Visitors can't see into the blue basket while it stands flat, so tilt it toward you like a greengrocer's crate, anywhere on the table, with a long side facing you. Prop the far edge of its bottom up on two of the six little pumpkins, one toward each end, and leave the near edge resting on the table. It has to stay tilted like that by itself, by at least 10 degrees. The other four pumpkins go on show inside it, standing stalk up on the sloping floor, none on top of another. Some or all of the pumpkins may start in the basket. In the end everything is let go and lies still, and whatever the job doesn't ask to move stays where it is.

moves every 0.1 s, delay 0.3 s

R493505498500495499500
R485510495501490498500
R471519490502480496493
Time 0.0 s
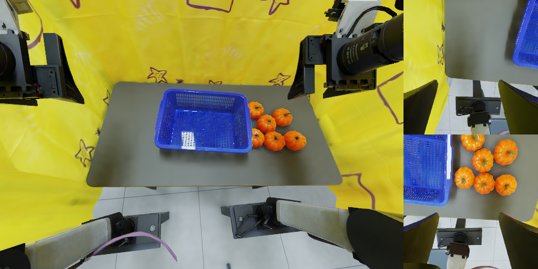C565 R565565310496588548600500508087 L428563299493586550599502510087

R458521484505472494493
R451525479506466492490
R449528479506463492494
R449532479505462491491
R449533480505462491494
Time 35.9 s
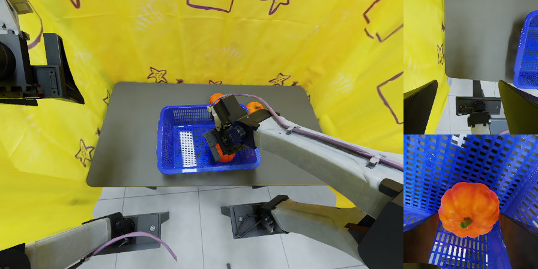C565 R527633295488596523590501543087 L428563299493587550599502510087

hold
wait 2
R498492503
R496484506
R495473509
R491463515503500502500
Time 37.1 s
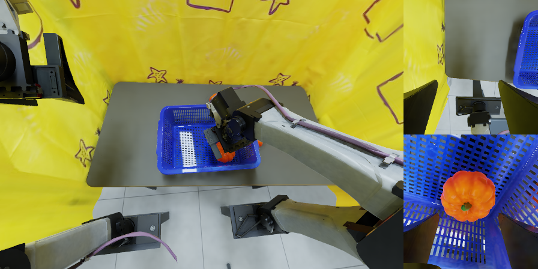C565 R528626294492598518590499543087 L428563299493587550599502510087

R557453515510501506500
R574473511508500505500
R575483512507496504500
R573489513506494504500
R572491513506492503500
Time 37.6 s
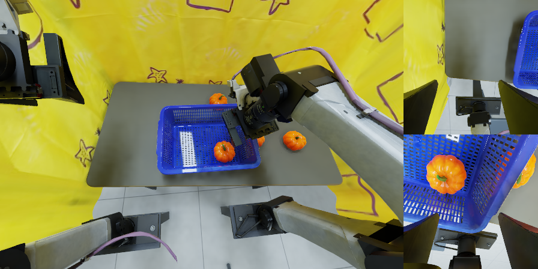C565 R543606298493597522593499536087 L428563299493587550599502510087

R571491515506491503500
R572491519506491503500
R572493521507492503500
R572496521508492503500
R554510518508492502500
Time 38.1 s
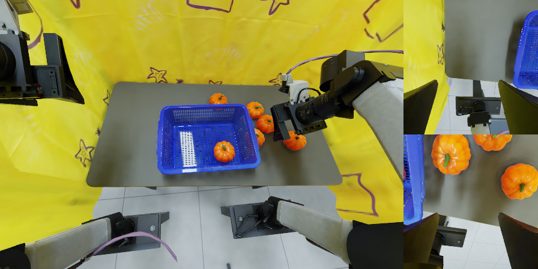C565 R576605302492597525596500529087 L428563299493587550599502510087

R537524515507492501500
R516525510506493502500
R502526502503495503500
R497516500502497504500
R497506500502498503500
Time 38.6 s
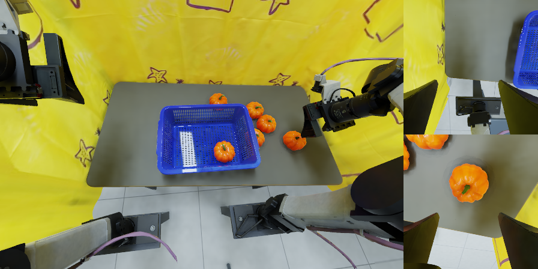C565 R602611308491595530595499532087 L428563299493587550599502510087

R498500502502499503500
R498499501502499503500
R498499501502499503500
R498499501502499503500
R498499501
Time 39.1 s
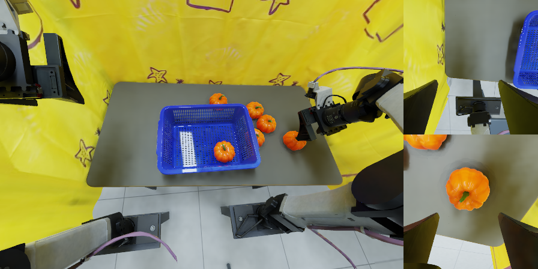C565 R602617308490595529594499535087 L428563299493587550599502510087

hold
hold
hold
hold
hold
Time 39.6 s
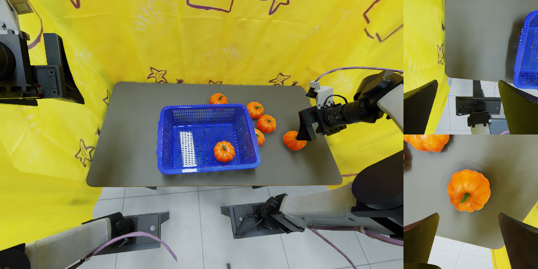C565 R602616309487594531594501535087 L428563299493587550599502510087

hold
R500506500
R499513499
R498526498
R496534496
R495533496
R496528496
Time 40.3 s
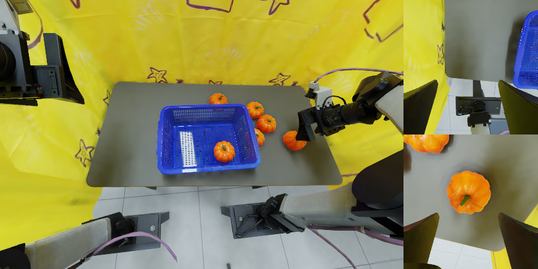C565 R602619309487594532593501536087 L428563299493587550599502510087

R497522498
R498520499
R499519500
R501519502
R500513501
